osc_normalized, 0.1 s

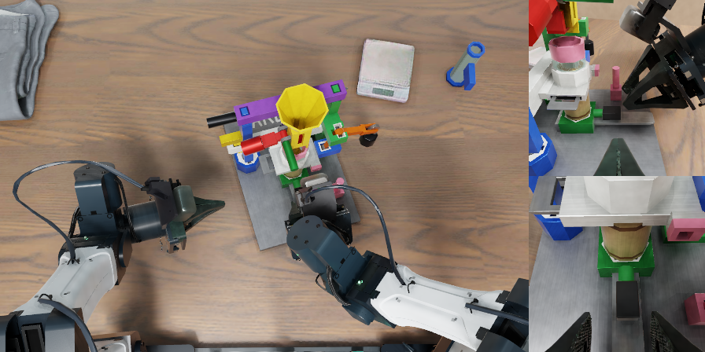R 263 -32 73, 76 23 -61, 28 -96 -1, 35. L 243 111 142, 27 -94 -20, -96 -28 1, 0. Camera 22 38 925, 33 0 -95, 0 -100 0

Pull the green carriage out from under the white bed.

[0.000, 0.000, 0.000, 0.000, 0.000, 0.000, 0.21, 0.000, 0.000, 0.000, 0.000, 0.000, 0.000, 1.00]
